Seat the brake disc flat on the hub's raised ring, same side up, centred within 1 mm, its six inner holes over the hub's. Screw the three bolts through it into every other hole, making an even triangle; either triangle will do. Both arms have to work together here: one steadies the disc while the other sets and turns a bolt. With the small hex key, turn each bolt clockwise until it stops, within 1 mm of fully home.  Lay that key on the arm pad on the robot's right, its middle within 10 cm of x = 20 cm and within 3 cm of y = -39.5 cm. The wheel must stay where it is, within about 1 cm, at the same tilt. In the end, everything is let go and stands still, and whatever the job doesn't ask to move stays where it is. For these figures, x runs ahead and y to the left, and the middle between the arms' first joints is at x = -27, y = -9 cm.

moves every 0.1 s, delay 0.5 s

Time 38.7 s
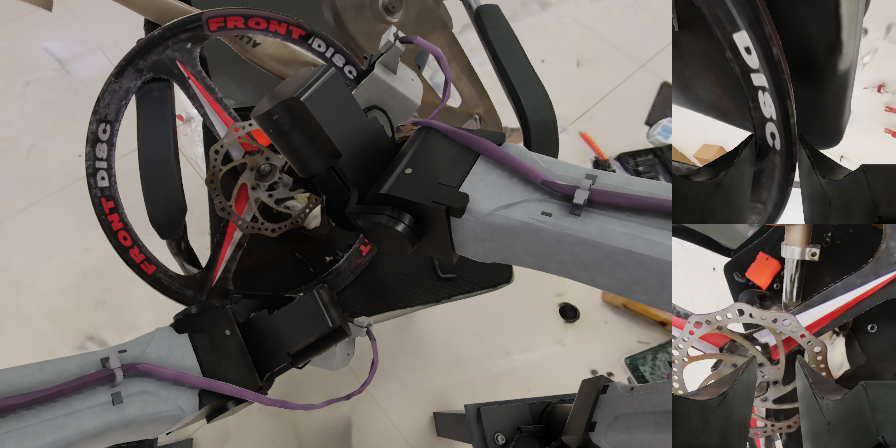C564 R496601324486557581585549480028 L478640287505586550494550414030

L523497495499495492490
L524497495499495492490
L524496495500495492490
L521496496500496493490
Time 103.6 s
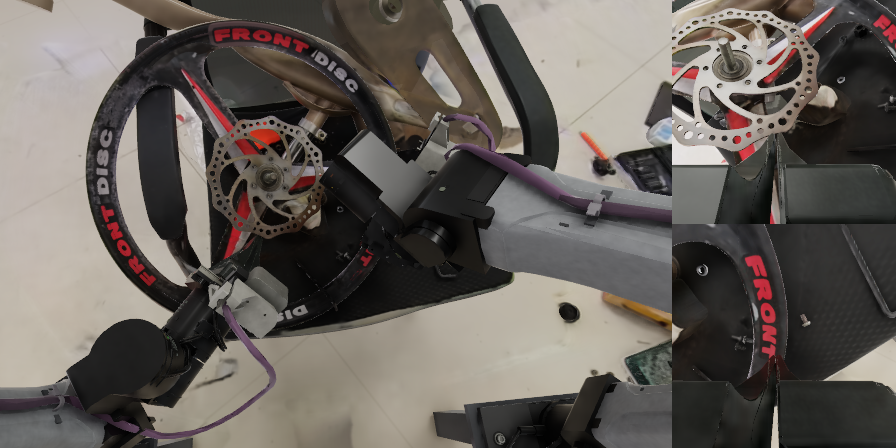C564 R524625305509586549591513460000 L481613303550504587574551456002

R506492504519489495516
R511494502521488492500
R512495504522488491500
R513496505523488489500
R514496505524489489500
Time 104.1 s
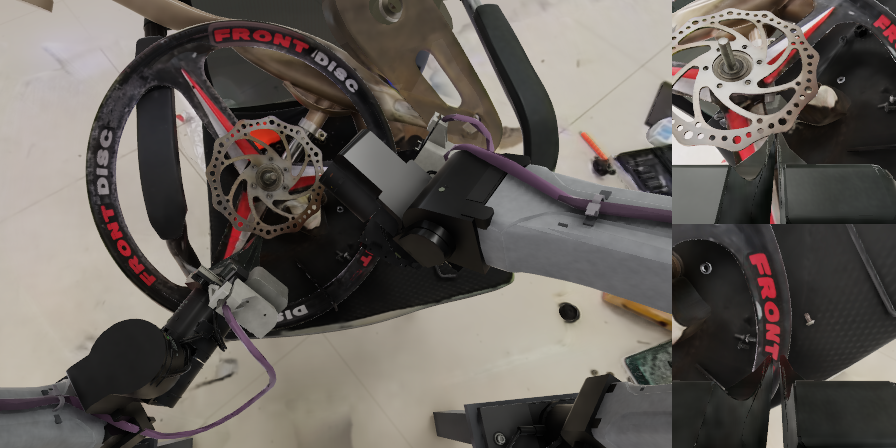C564 R522625305506584553591517463021 L481613303550504587574551456002

R515496504524491488500
R517496504524492487500
R517496504524493487500
R518497503524495487500
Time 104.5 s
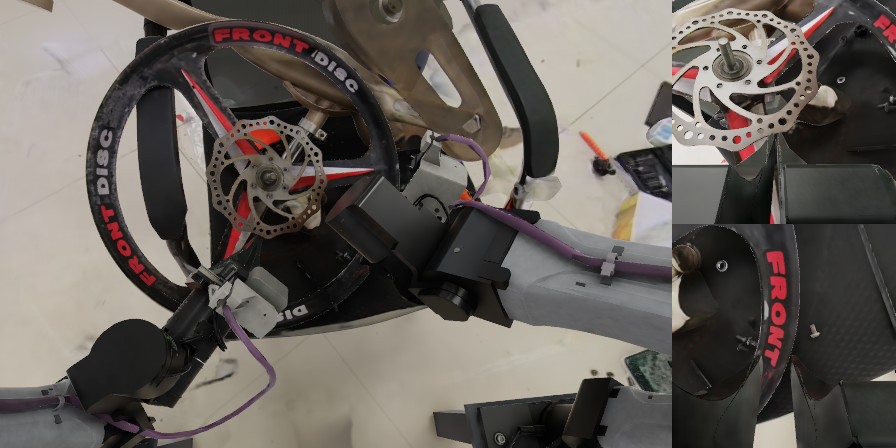C564 R522628304499573568596520480021 L481613303550504587574551456002

R519499502525496486500
R520501501525498485500
R523507500522500482500
R523506500516502482500
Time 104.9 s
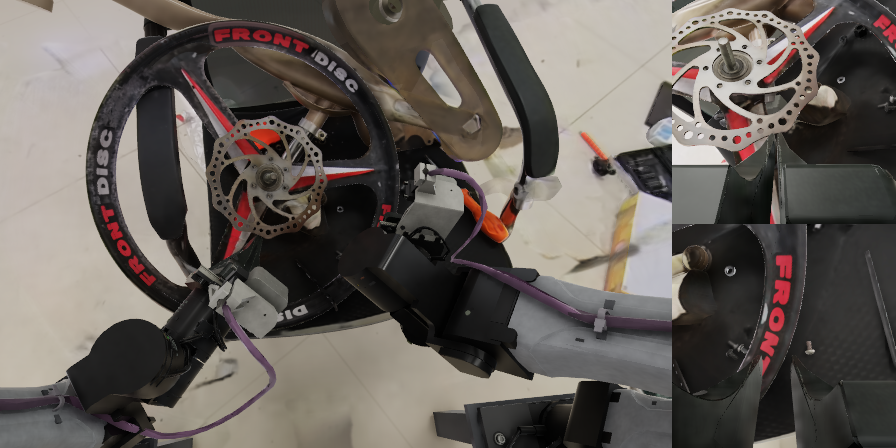C564 R524631304493556582598517497021 L481613303550504587574551456002

R519504502510504485500
R512501505507504490500
R507501506506504494500
R506503505505504495500
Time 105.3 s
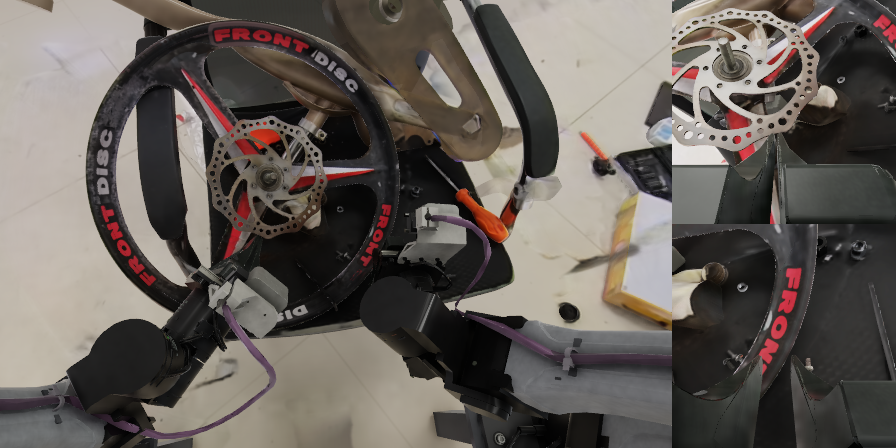C564 R524632303487534593599514508021 L481613303550504587574551456002

R504504505504503496500
R501503504502502497500
R500499503
R498496503
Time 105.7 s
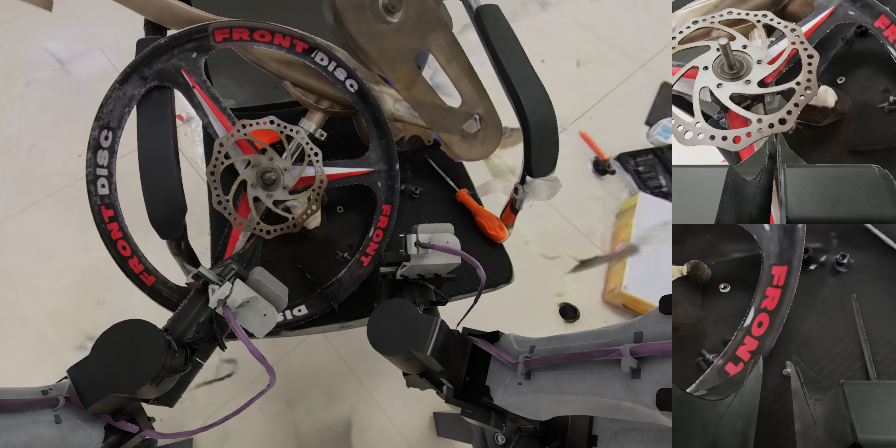C564 R527634304491527596600504508021 L481614303550504587574551456002

R498495503
R498495503
R498495503
R498495503
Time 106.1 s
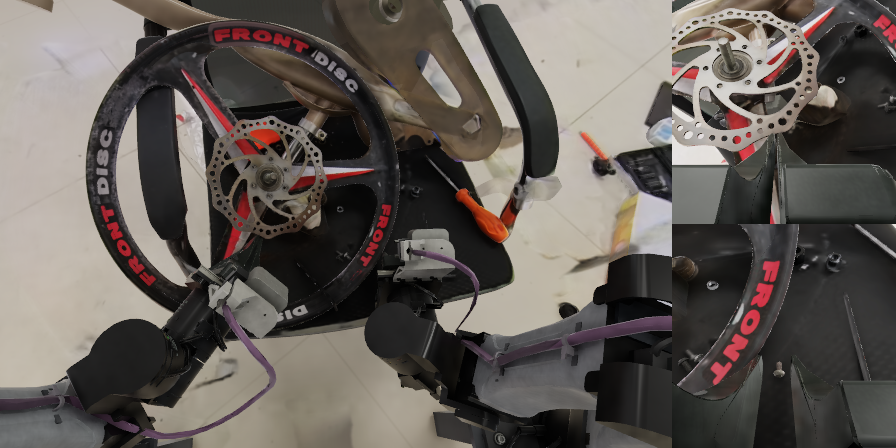C564 R528637304493526596600499507021 L481614303550504587574551456002

R498495503
R498495503
R498496502
R498497502
R498498501
R498498501
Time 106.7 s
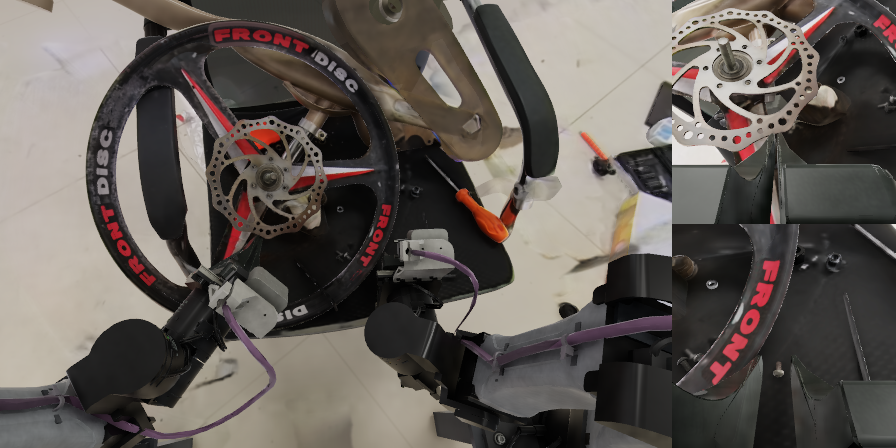C564 R528637305493526596600498507021 L481614303550504587574551456002

R498499501
R498499500
R498499500
R498499500
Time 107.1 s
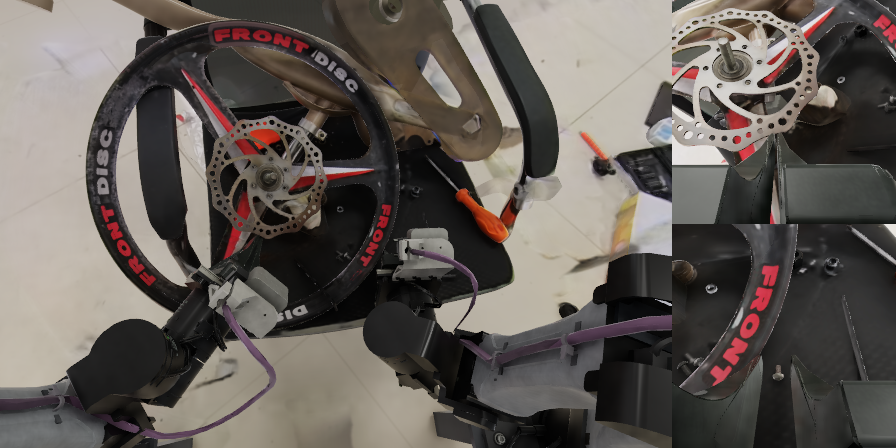C564 R528636305495525597600498506021 L481614303550504587574551456002

R498499500
R498499500
R498499500
R498499500
R498499500
R498499500
R498499500
R498501500
R498503499500499501500
R498507497499498501500
R498510496498498501500
R499510496497497500500
R500512497497497500500
R500514497496497500500
R500515497496497500500
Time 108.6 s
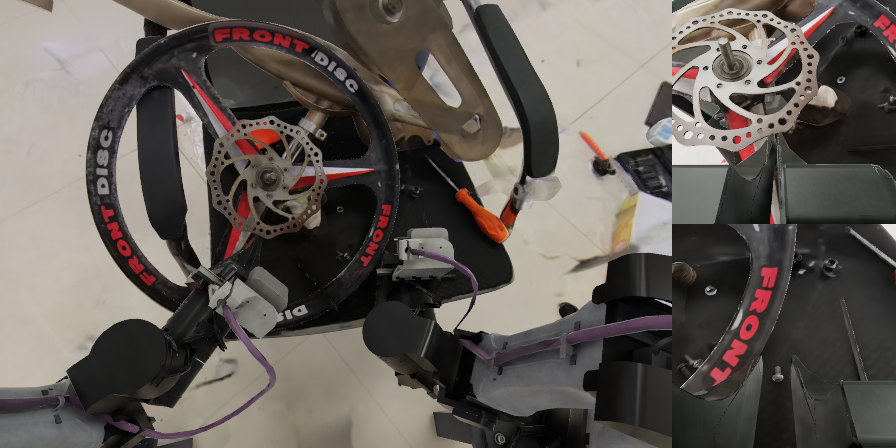C564 R528636305496524597600499505021 L481614303550504587574551456002

R499516498496496500500
R499516499496496500500
R499516499496496499500
R499512498496496499500
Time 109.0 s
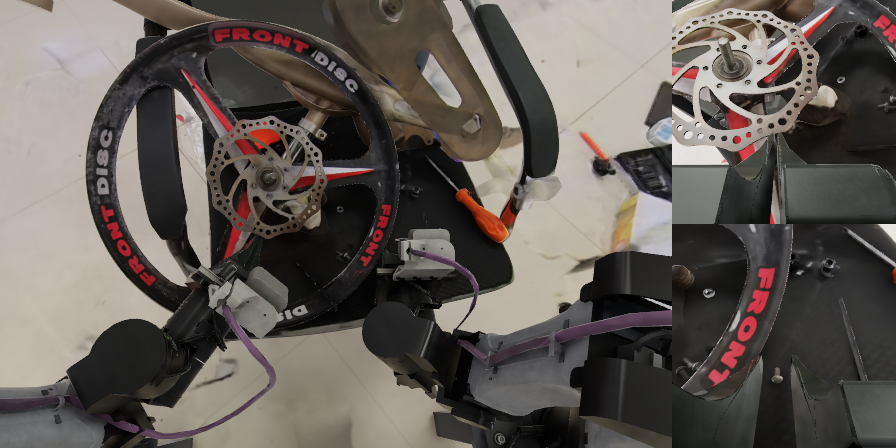C564 R528636305496523597600499504021 L481614303550504587574551456002

R499510498497496499500
R499508498497497499500
R499508498497497499500
R499508498497497499500
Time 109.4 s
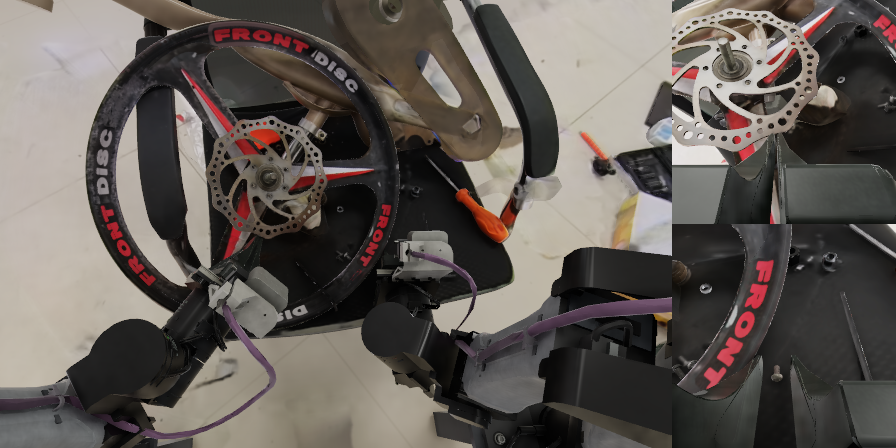C564 R528639306496524597600500504021 L481614303550504587574551456002

R499507498497497499500
R500506498498497499500
R500503498
R500503498
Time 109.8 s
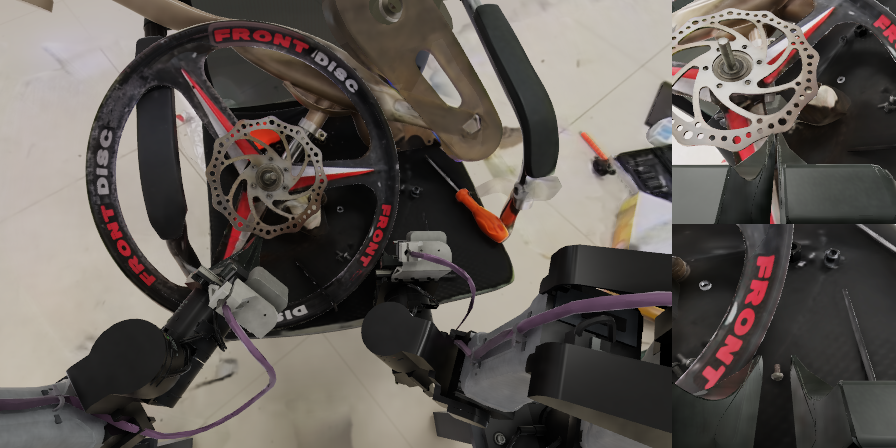C564 R528639306496524597600500504021 L481614303550504587574551456002

R500502498
R500502498
R499502496
R497501493500496499500
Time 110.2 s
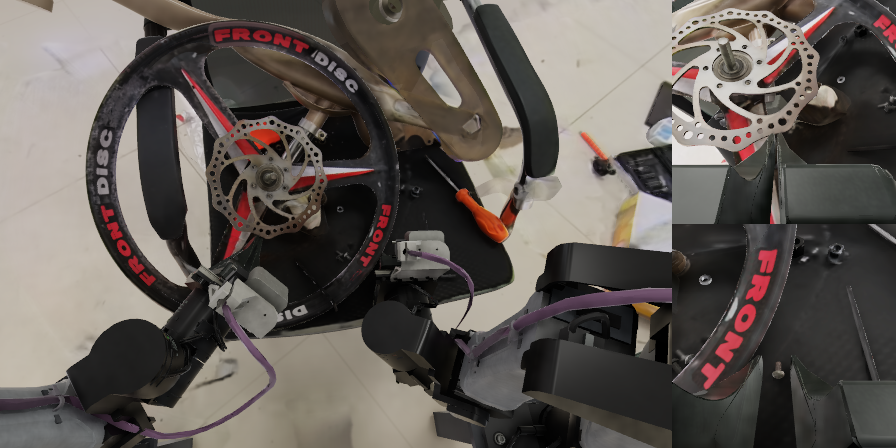C564 R528641306494526596600500506021 L481614303550504587574551456002

R498501494500496499500
R499501495500497499500
R499501495
R499501495
R499501495
R499501495
R500501495
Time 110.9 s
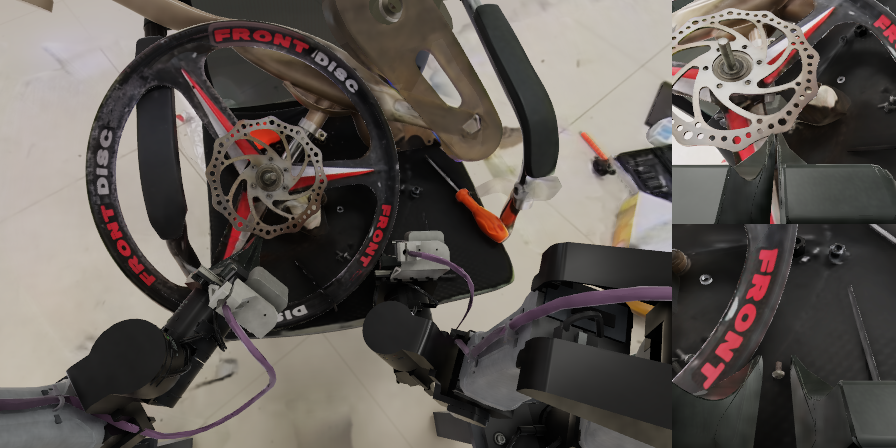C564 R528641306494526597600499506021 L481614303550504587574551456002

R500501496
R501501498
R502501499
R502500500
R502500500
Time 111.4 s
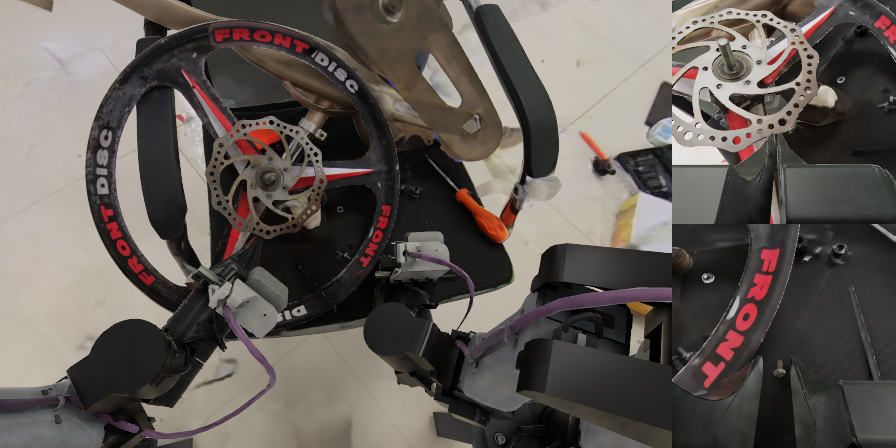C564 R528641305492526596600500508021 L481614303550504587573551456002

R502500500
R503500500
R502500500
R503500500
R503500501
R503500501
R502500501
R502500500
R502500501
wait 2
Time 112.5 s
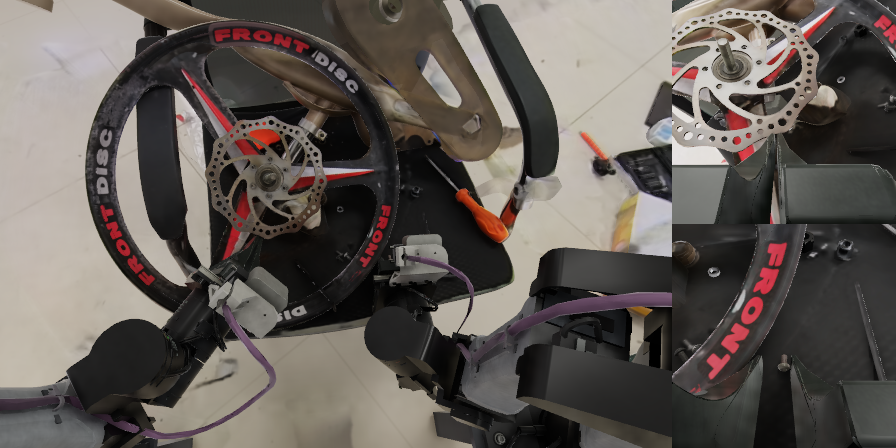C564 R527641304491526596600499510021 L481614303550504587573551456002

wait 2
R503500501
R505500502
R504500502
R504501501
R504501501
R504501501
R504501502
R504501502
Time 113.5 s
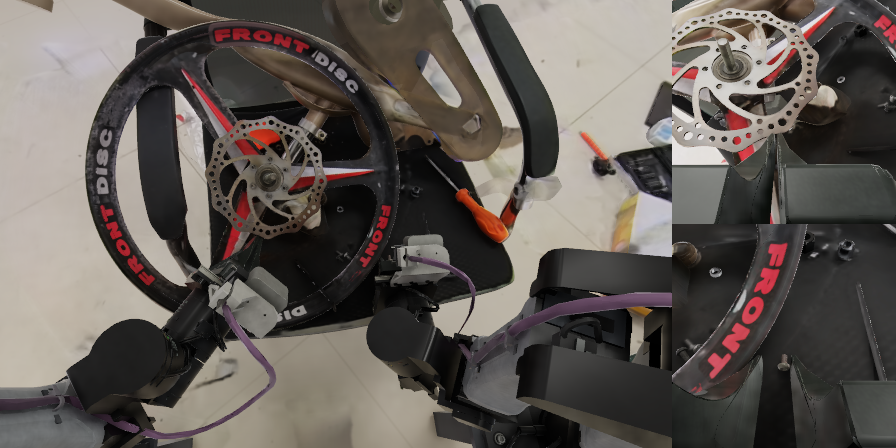C564 R527641304490526596599500511021 L481614303550504587573551456002

R504501502
R503501501
R503501500
R502501500
R502501500
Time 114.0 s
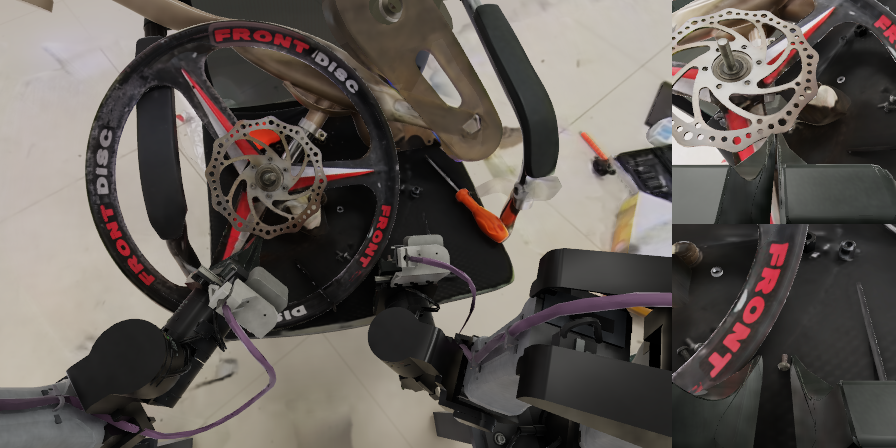C564 R527641304489526596599500511021 L481614303550504587573551456002

R502501500
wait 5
R502500500
hold
hold
hold
hold
R499500500500499500500
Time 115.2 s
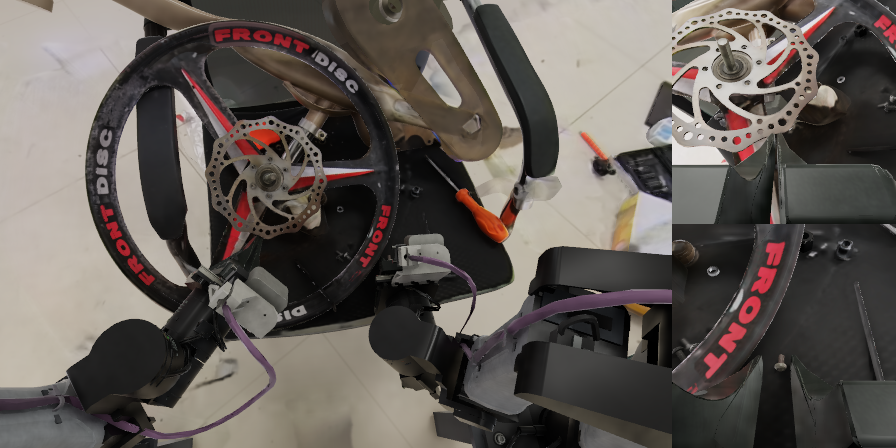C564 R528641304490526596599500511021 L481614303550504587573551456002

R498501499
R498502498
R498501499
R498500499
R497500499
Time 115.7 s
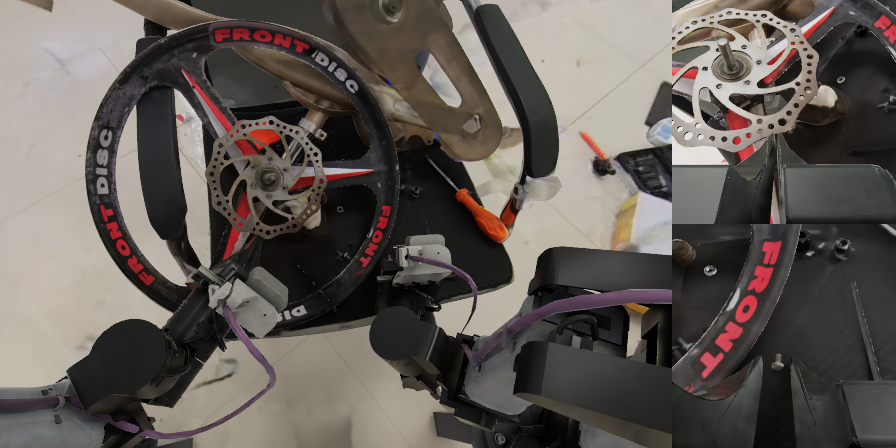C564 R528641304490526596599500510021 L481614303550504587573551456002

R498500499
R498500499
R498500499
R498500499
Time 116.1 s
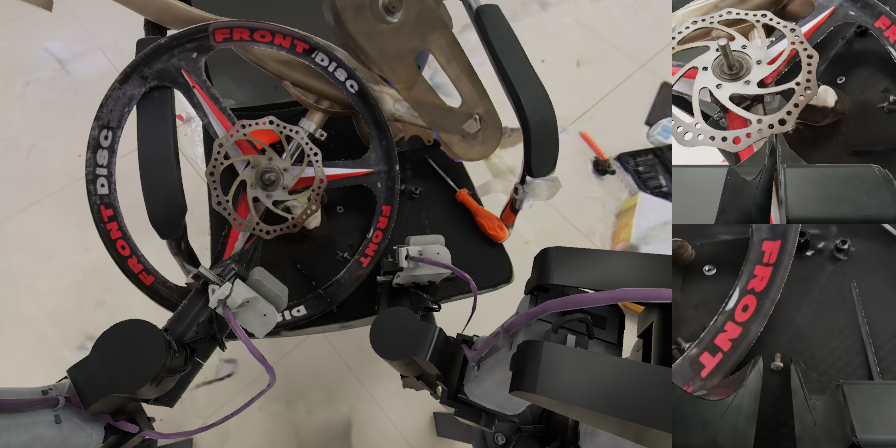C564 R528641304490526596599499510021 L481614303550504587573551456002

R498500499
hold
hold
R498501499
R498501499500499499500
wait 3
R498500499
R498500499
R498500500
hold
hold
R499500500500500501479
R499500500500500501479
R499500500500500500492
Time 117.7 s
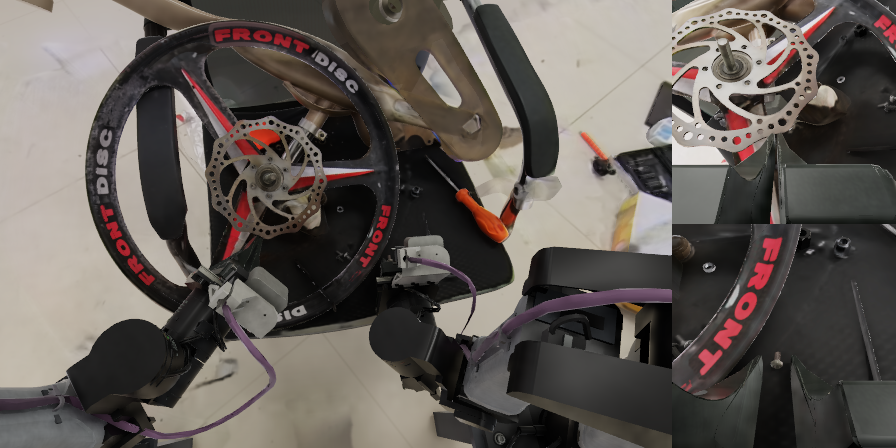C564 R528642304490526596599498511021 L481614303550504587573551456002

R499500500500500500493
R499499500500500501493
hold
hold
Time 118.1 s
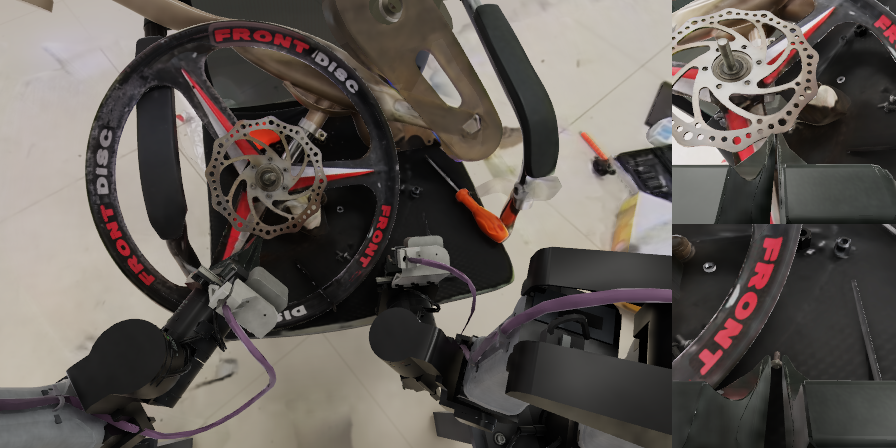C564 R528642304490526596599498511008 L481614303550504587573551456002

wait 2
R498497502
R496495503502500502493
R496494503502500503493
R496494503
R501488499499499501493
R503479497498499502493
R494459501494499509493
R487450505489499514493
R472440510487499522493
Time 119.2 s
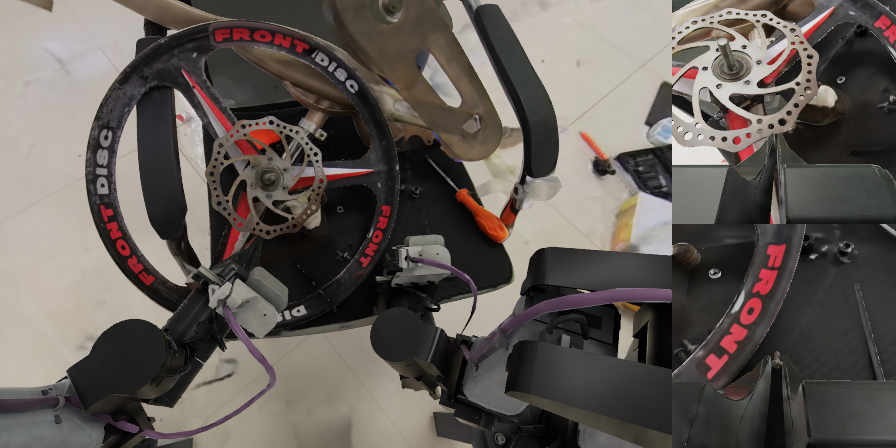C564 R527641304489525596599500511008 L481614303550504587573551456002

R464437513485499527493
R464445512483499525493
R465451511482499524493
R465457511482500524493
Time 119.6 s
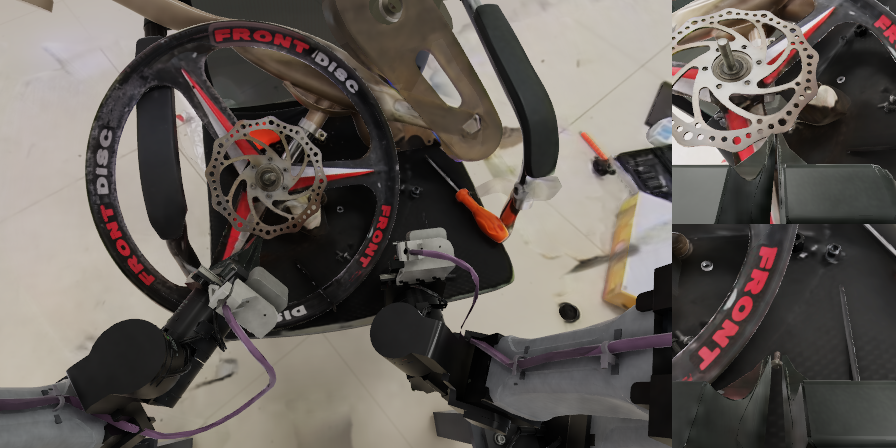C564 R530634302490535593599493513008 L481614303550504587573551456002

R467461511482502523493
R468465511482503521493
R468470512481503520493
R469475512480504518493
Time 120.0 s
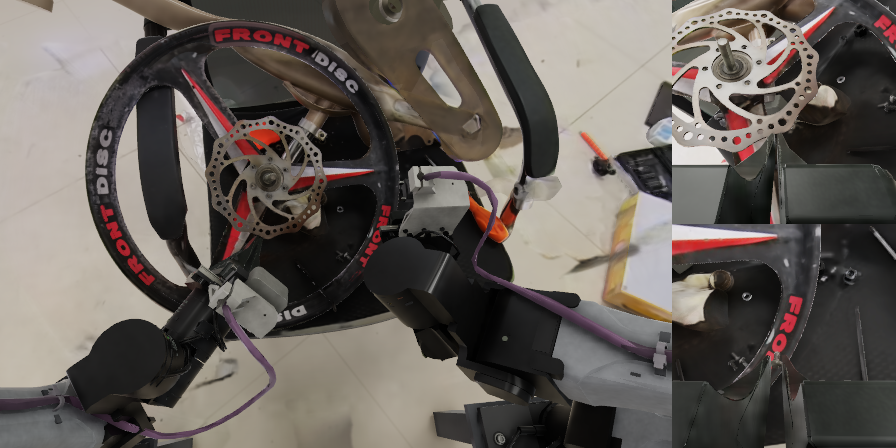C564 R522617306485550585599511511008 L481614303550504587573551456002

R470477512480505518493
R470480513480506518493
R471483513480506518493
R472486514480507517493
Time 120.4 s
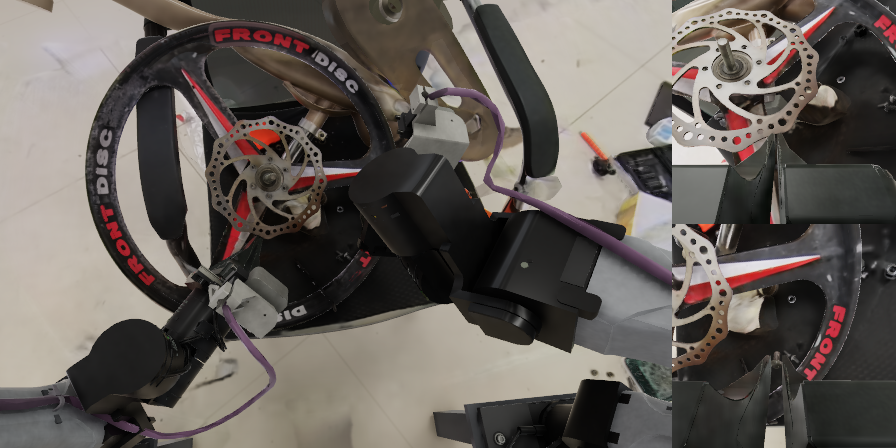C564 R513607309478563575596528505008 L481614303550504587573551456002

R472489514480507516493
R472489514480508516493
R474490514481508515493
R481490510486506512493
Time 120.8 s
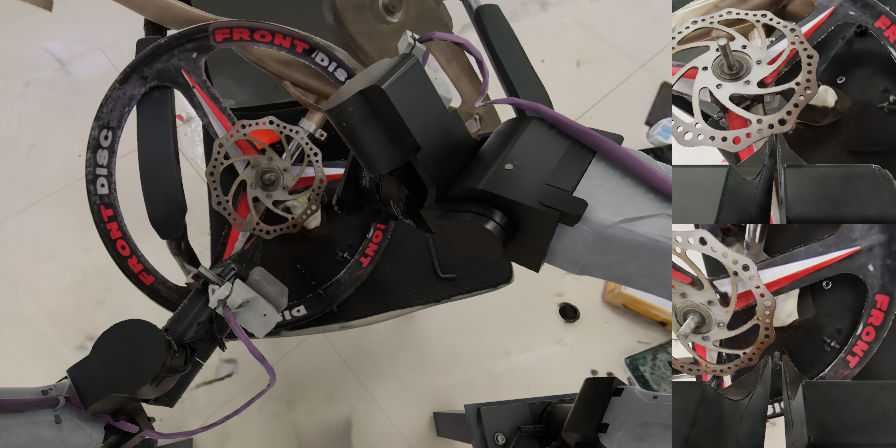C564 R505601313473574561591540492008 L481614303550504587573551456002

R485495510490505510493
R488498510493504508493
R490501512494504506493
R492501512495504505493
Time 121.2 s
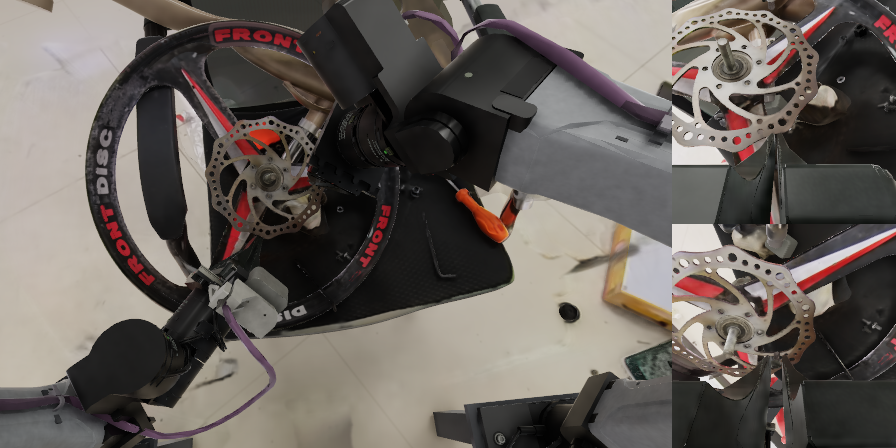C564 R497600317468583547586546477008 L481614303550504587573551456002

R494501511496503504493
R496500511498503504493
R497501511499502503493
R497502512500502503493
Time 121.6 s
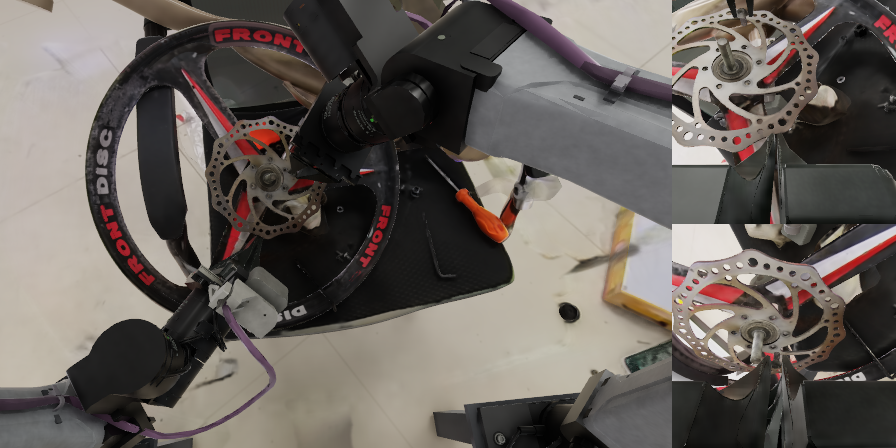C564 R492601318464584540582549470008 L481614303550504587573551456002

R498501511500502503493
R500499510500502503493
R501498508500502502493
R502498507
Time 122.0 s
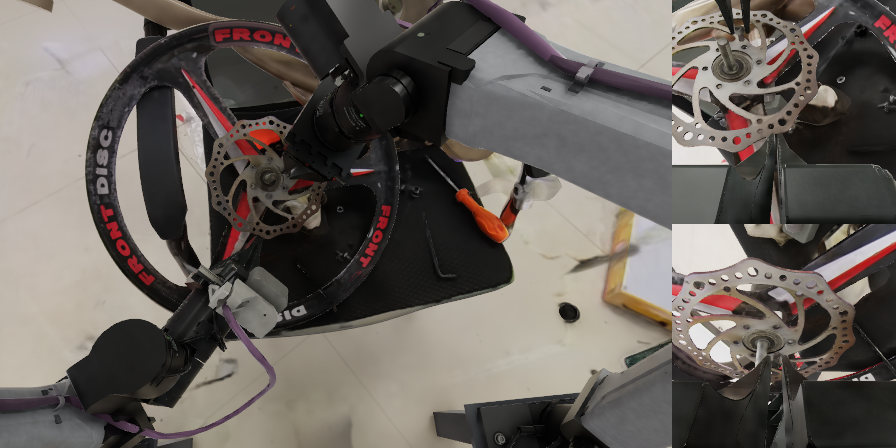C564 R491602319463585538581549467008 L481614303550504587573551456002

R502498507
R502498507
R501498506
R500499504
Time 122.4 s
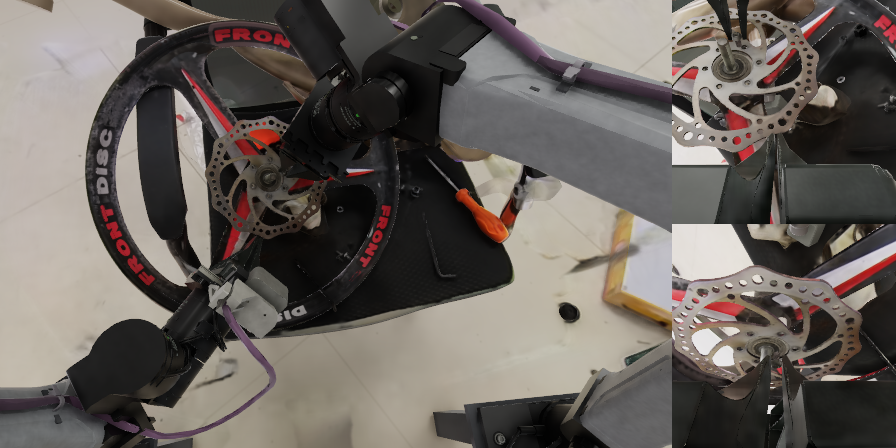C564 R490603320463584538580550468008 L481614303550504587573551456002

R499499502
R499498501
R499498501
R499498501
hold
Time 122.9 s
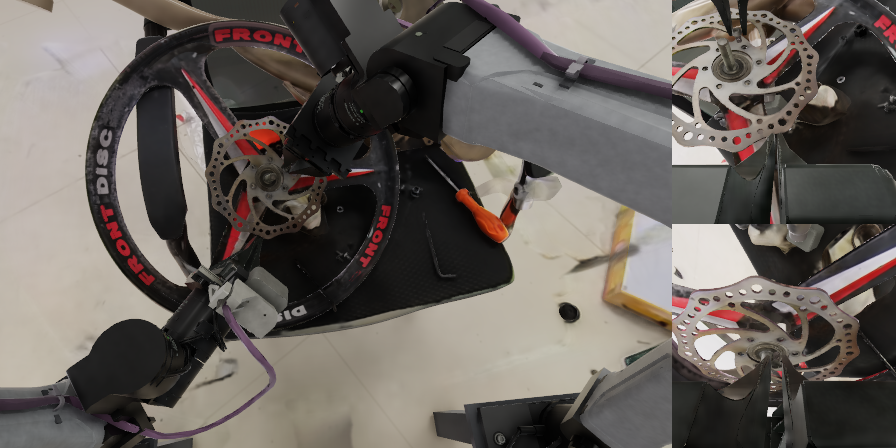C564 R491603322463584539579551466008 L481614303550504587573551456002

hold
hold
hold
R500501501
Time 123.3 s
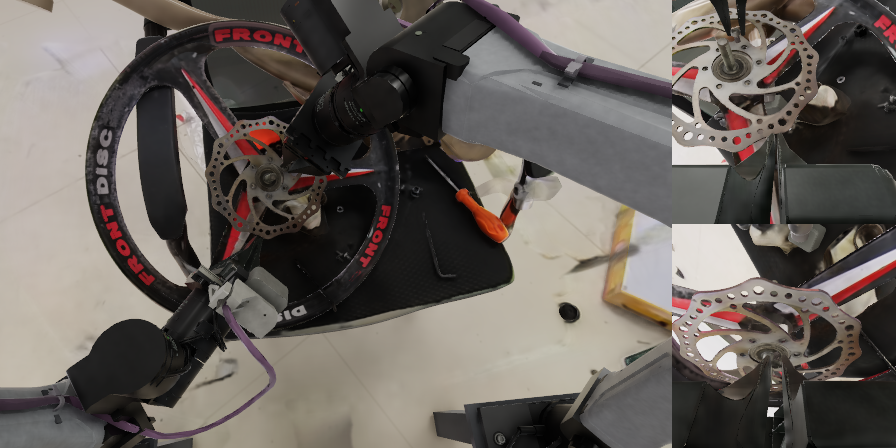C564 R490603322462584539579551466008 L481614303550504587573551456002

R501503503500500502493
R502504503
R504507502
R505510497
R504511495
R504511494
R505511494
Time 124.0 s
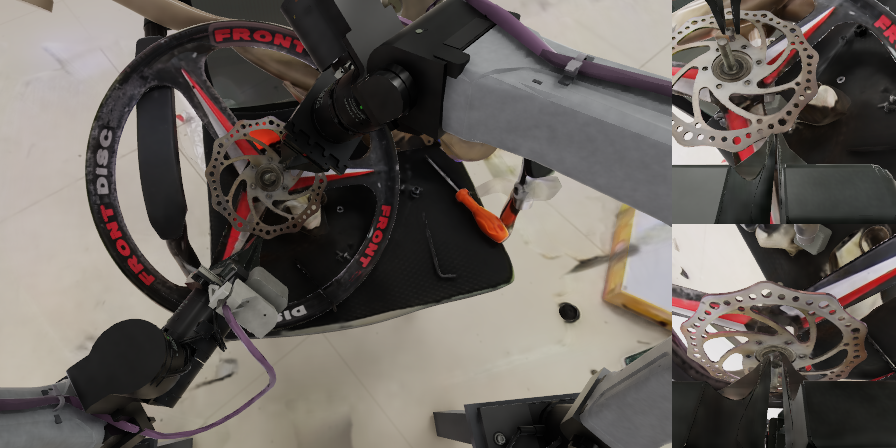C564 R490602324460582540577554467008 L481614303550504587573551456002

R505511494
R505511494
R504510494
R503507496
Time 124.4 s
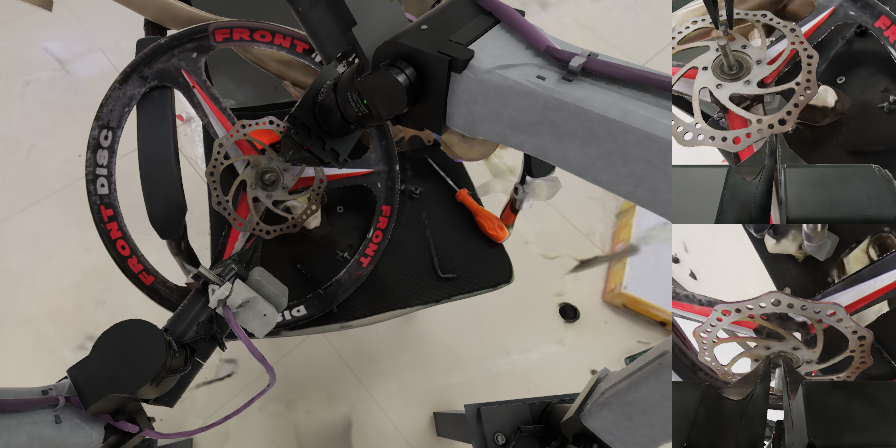C564 R490601325459582541577555466008 L481614303550504587573551456002

R502503498
hold
hold
hold
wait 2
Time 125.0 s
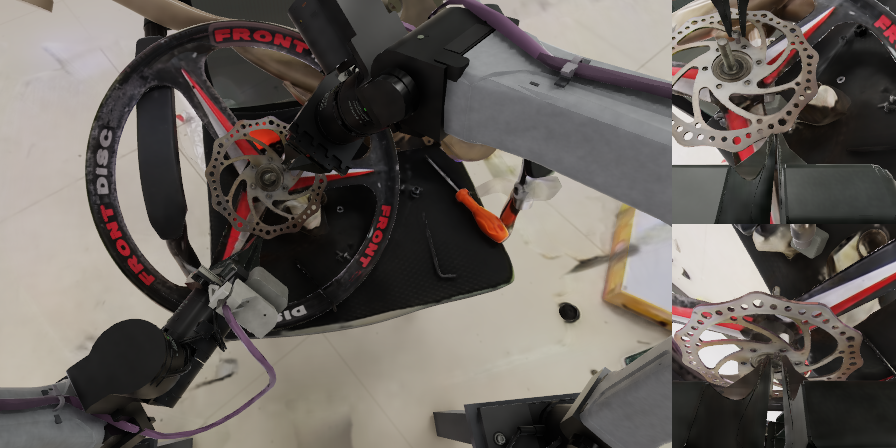C564 R491604323461583539578553465008 L481614303550504587573551456002

hold
hold
hold
hold
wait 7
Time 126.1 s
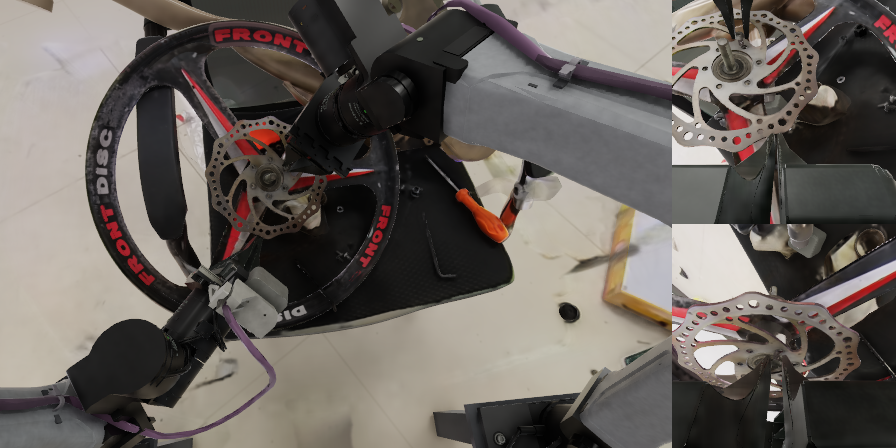C564 R491605323461583539578553466008 L481614303550504587573551456002

R499500498
R498501497
R498501497
R498499497
R498498498
R498498498
R497497498
R497497498
R498497498
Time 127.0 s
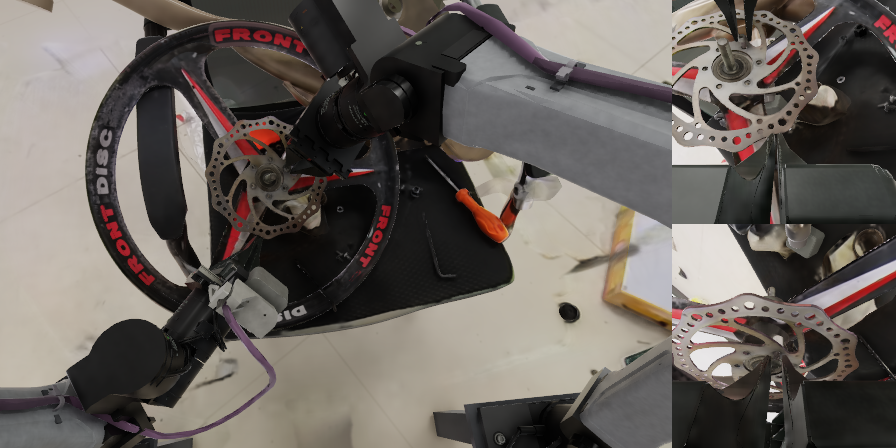C564 R491605323461584539578552466008 L481614303550504587573551456002

R499497499
R499497500
R499498500
R499498500
R499498500
R500498500
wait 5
R500501500
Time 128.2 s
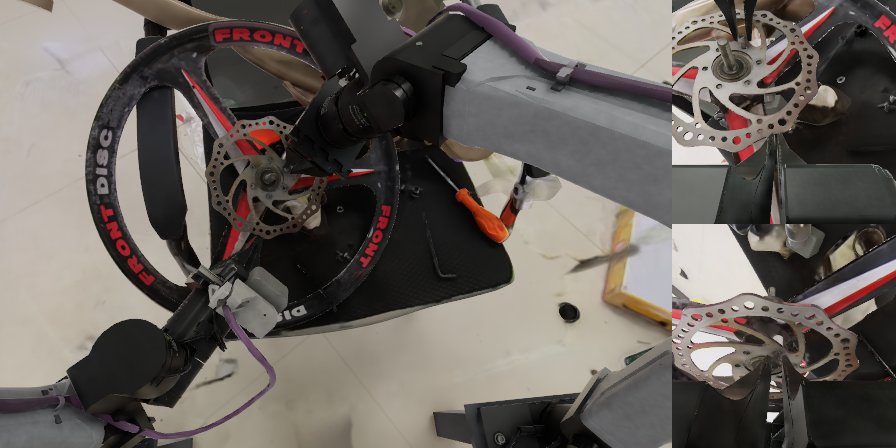C564 R491605323461583539578553465008 L481614303550504587573551456002

R500503500
R500503500
R500503500
R500503499
R500503499
R500503499
R501503500
R501503500
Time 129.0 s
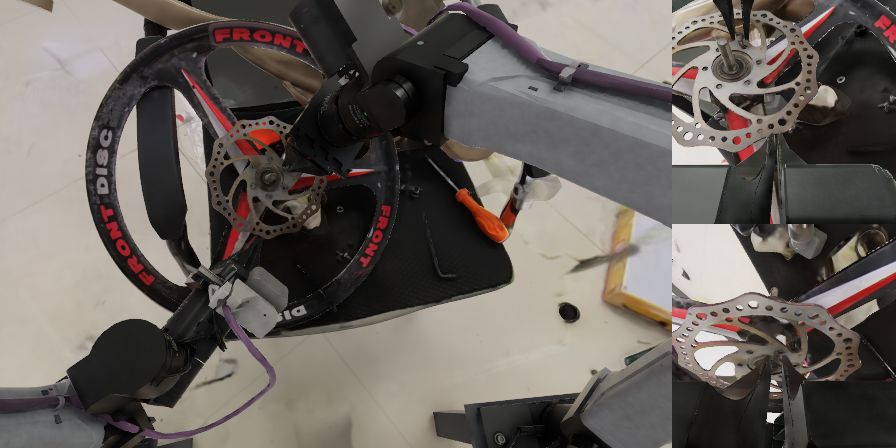C564 R491605323461583539577553466008 L481614303550504587573551456002

R501503500
R501503500
R501503500
R500502500
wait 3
R500502500499500499493
R500503500
R500502501
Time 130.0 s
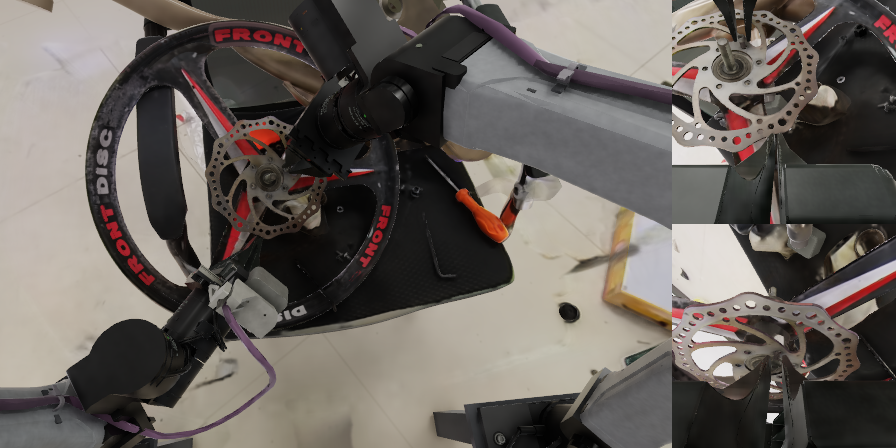C564 R491605323461583539578553466008 L481614303550504587573551456002

R500502501
R500502501
R500502500
R500502500
R500502501
R499501501
R499501501
R499501502
R498500502
R498500502
R498500502
R500500500
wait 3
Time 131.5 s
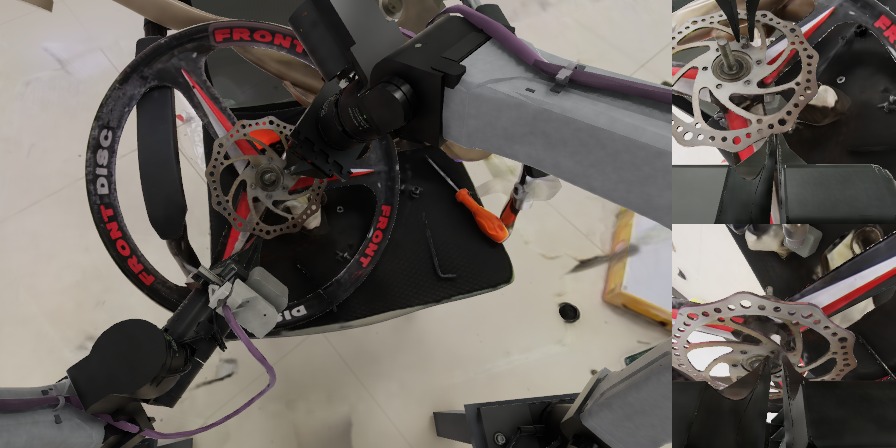C564 R491606323461584538578552465008 L481614303550504587573551456002

R500500501
R499501501
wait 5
R500500500
R500500500
hold
hold
R501500502
R501502503
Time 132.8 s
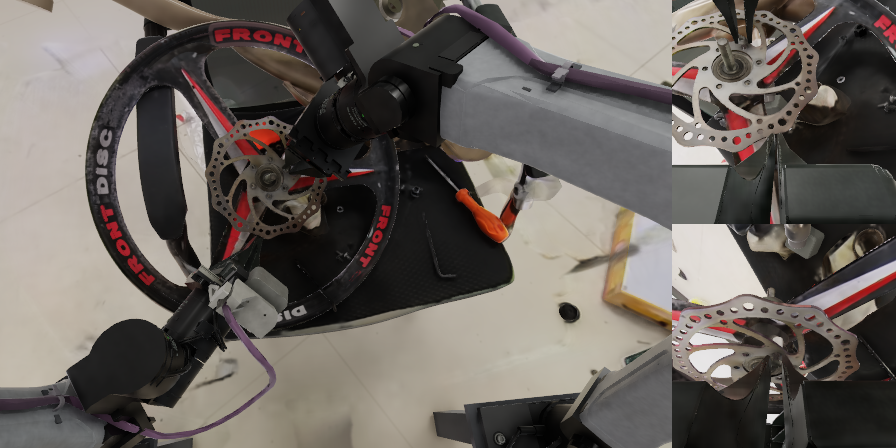C564 R491606323461584539578552465008 L481614303550504587573551456002

R500501503
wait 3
R500499500500500500514
R500499500500500500511
R500499500500500500508
R500498500
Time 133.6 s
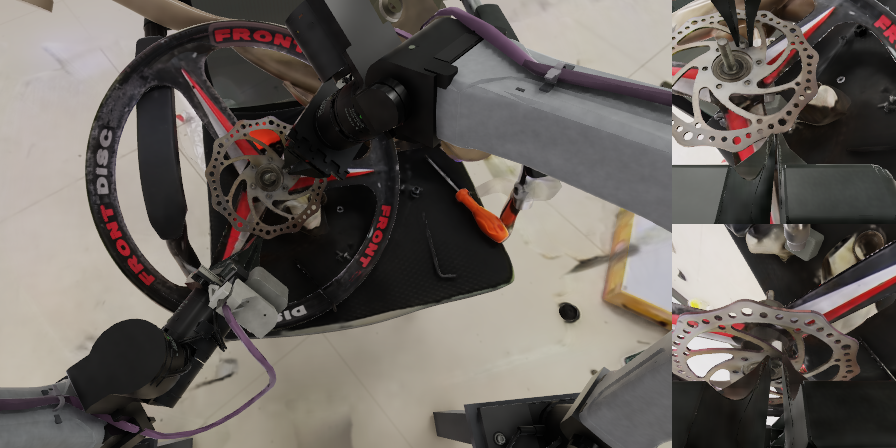C564 R490607324461584539578552465008 L481614303550504587573551456002

R500498500
R500497500
R500498500
R500498500
hold
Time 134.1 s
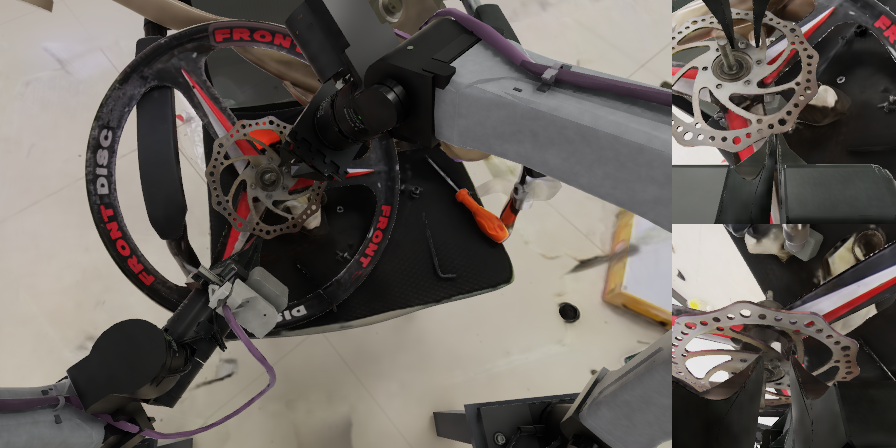C564 R490607324462584538578552465019 L481614303550504587573551456002

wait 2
R500495499501500501500
R501491499
R501488499502500502500
R500484500503500503500
R505482492501502499500
R511481484499505496500
R517481481499508492500
R521485480498511489500
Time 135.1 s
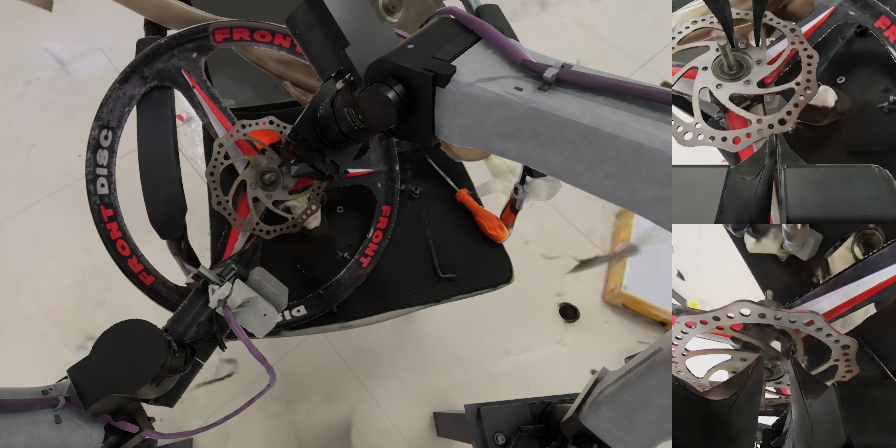C564 R491607323462584538578551465019 L481614303550504587573551456002

R519493483499512488500
R519500486501513487500
R519510487502513485500
R520518489502513484500
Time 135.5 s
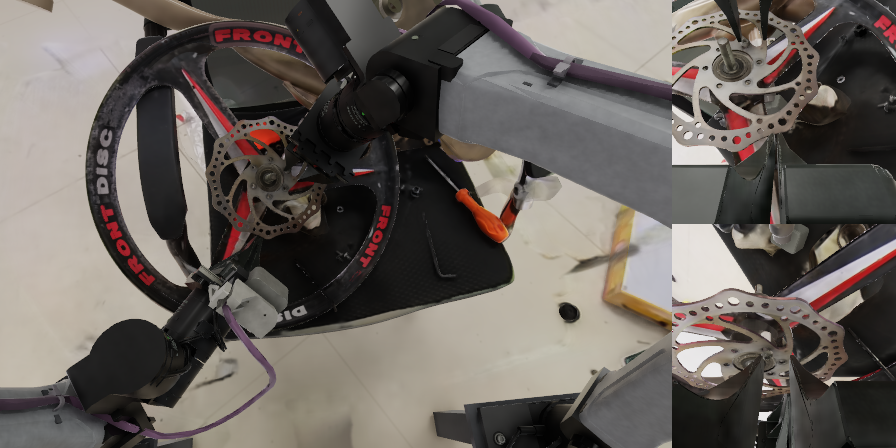C564 R495606319470589534581543460019 L481614303550504587573551456002

R519529491503513484500
R519540492502512483500
R520544491500510483500
R520548491500508483500
